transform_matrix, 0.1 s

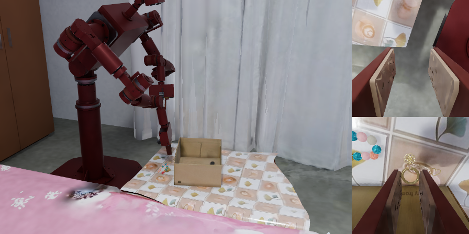R 324 -81 62, 17 5 -98, -25 97 1, 14. L 193 151 211, 12 -23 -97, -94 -33 -4, 27. Camera 959 -1740 905, -32 88 -34, 94 34 0
right matrix: -0.953 -0.252 0.168 0.324 -0.247 0.968 0.051 -0.081 -0.175 0.007 -0.984 0.062; gripper: 0.014
left matrix: 0.306 -0.944 0.121 0.193 -0.917 -0.327 -0.228 0.151 0.255 -0.041 -0.966 0.211; gripper: 0.027

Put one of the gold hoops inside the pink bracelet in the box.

right matrix: -0.954 -0.248 0.169 0.327 -0.243 0.969 0.048 -0.084 -0.176 0.005 -0.984 0.102; gripper: 0.009
left matrix: 0.306 -0.944 0.121 0.192 -0.917 -0.327 -0.228 0.151 0.255 -0.041 -0.966 0.211; gripper: 0.026
